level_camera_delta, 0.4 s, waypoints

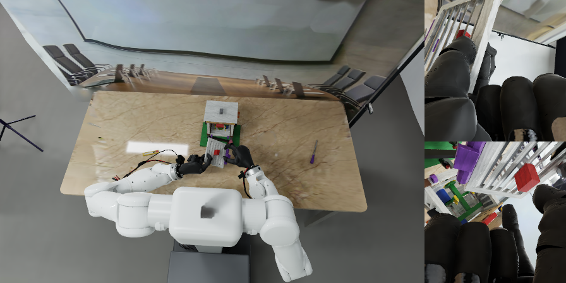R 50 1100 523, -98 10 19, -17 17 -97, 32, tips 5 -125 189, 8 -167 190, -3 -130 114, 11 -124 105, 25 -126 96. L -30 1113 512, 68 29 67, 59 -76 -27, 8, tips -6 148 196, -9 153 183, -25 138 99, -4 131 97, 12 130 94. Camera 1308, -1 88 47, 100 1 0

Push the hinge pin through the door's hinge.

R536505499497513499503i500500500l500500500 L500500500500500500492t500500500i500500500
